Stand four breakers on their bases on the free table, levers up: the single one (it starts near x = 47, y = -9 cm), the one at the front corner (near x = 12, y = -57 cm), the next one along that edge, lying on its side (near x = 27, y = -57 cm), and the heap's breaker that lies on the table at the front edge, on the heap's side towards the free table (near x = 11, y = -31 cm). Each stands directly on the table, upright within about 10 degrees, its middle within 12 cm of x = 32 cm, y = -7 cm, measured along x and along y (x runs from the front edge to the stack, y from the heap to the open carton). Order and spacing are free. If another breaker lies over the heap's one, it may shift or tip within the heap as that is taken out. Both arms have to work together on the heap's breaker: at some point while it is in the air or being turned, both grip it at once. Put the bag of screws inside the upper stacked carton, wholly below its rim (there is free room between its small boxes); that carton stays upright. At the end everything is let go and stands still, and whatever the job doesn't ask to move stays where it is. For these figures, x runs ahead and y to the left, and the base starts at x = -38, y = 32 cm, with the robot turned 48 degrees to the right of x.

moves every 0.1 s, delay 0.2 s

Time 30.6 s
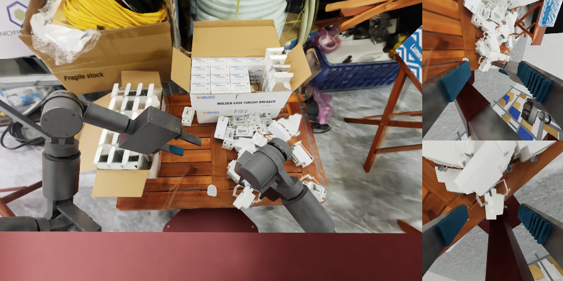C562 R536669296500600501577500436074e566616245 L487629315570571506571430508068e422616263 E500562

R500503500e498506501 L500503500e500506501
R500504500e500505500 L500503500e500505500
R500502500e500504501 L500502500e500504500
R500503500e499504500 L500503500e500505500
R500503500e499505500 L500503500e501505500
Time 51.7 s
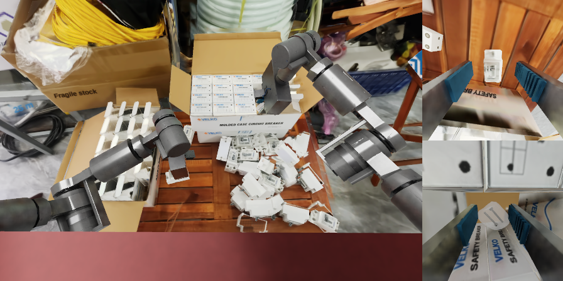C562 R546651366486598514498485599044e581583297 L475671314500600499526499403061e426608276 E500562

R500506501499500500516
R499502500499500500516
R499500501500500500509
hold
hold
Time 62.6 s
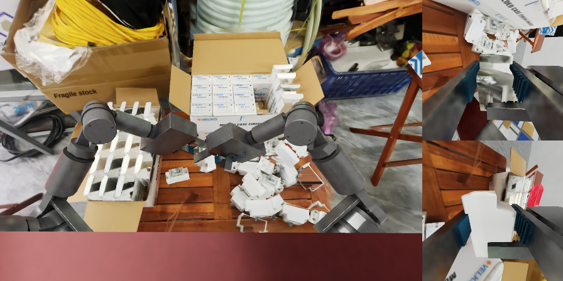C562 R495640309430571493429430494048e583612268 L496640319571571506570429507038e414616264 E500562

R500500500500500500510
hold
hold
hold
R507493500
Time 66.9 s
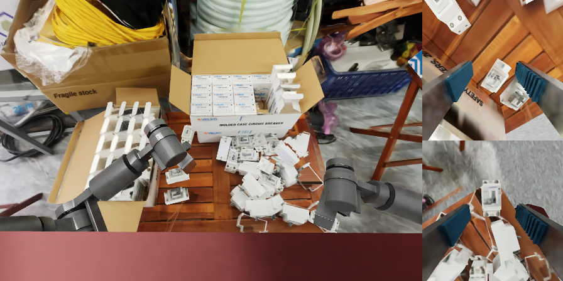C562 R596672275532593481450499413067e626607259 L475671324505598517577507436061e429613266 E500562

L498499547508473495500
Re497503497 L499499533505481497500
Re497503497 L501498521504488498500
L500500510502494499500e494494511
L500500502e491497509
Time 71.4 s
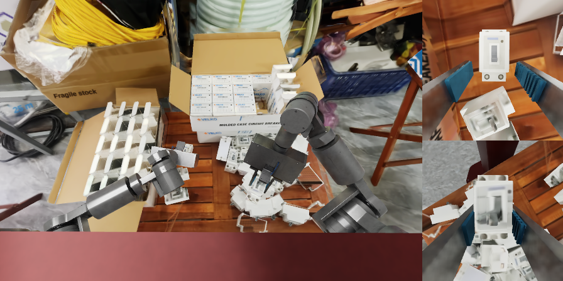C562 R532657296477593470421501561038e581610270 L473679329506592539598501482061e420619258 E500562

R452512515501532500490e486501491 L475456498e496501498
R460519511500523500490e493500497 L477462499
R469525508500513500490 L481468499
R475529506500507500490 L486478500
R477532504500503500490 L491486500
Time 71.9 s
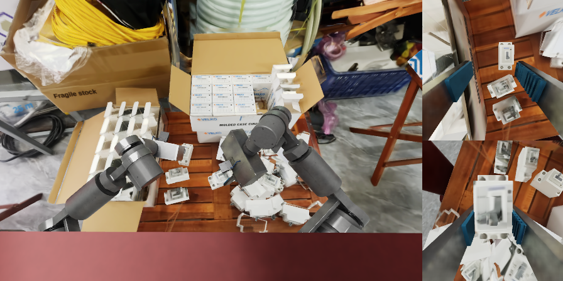C562 R510664304465592486462500593038e573611266 L463660328506592539598501481061e418619257 E500562

R480534503e496495507 L496493500
R481534503e496493510
R485528503
R488522502
R493516501
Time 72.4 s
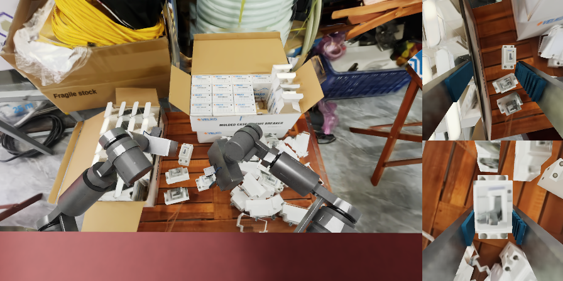C562 R499682305464593487468501595038e568608267 L460654328506592540598501482061e417618259 E500562

R497511500e503498506
R499506500500500500522e506499506
R501502501500500500522
R501501500500500500513
hold
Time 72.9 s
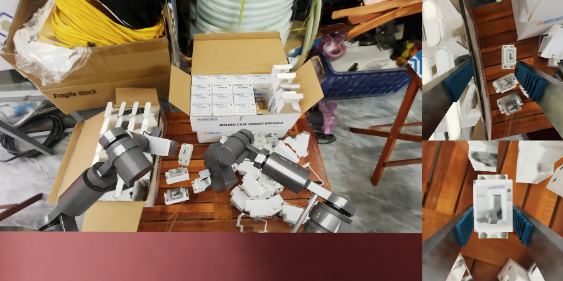C562 R496688305464592487467500594053e566606269 L460654328506592539598501482061e417618259 E500562

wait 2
R502492501
R505485502
R510476504
R514467505
R514467505e522499513
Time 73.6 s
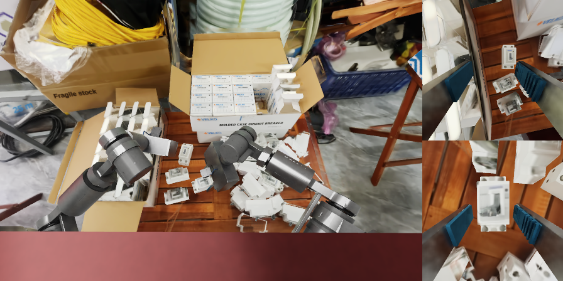C562 R497683306464592487467501594060e568607270 L460654328506592539598501482061e417618259 E500562

R513470505e521496515
R510479504
R506486503
R503493501
hold
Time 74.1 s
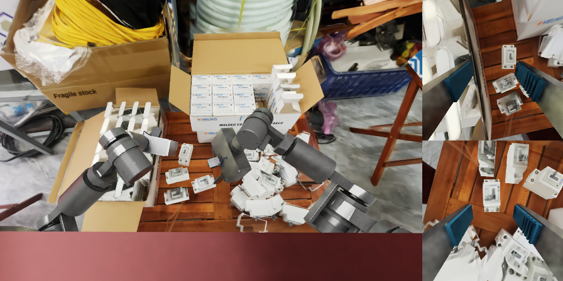C562 R504667308464593487467500594060e576606275 L460654328506592539598501482061e417618259 E500562

hold
hold
hold
hold
hold
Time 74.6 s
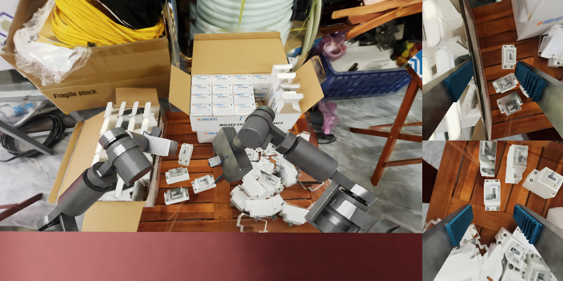C562 R504667309464593487467500594060e577606275 L460654328506592539598501482061e417618259 E500562

hold
hold
hold
hold
hold
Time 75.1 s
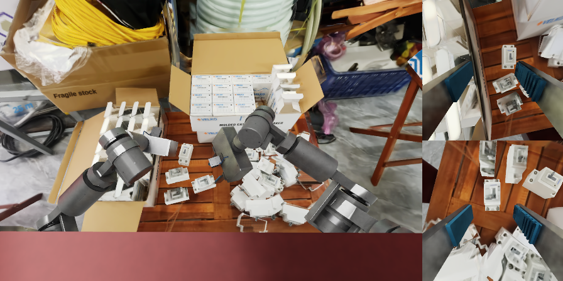C562 R504667309464593487467500594060e577606275 L460654328506592539598501482061e417618259 E500562

hold
hold
hold
hold
hold
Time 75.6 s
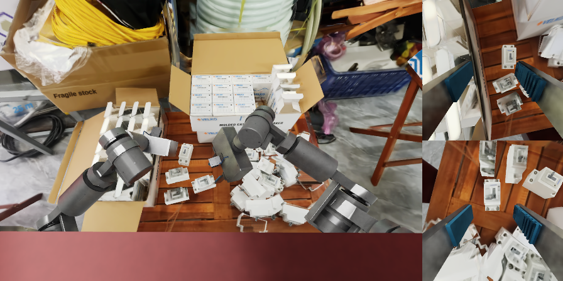C562 R504667309464593487467500594060e577606275 L460654328506592539598501482061e417618259 E500562

done
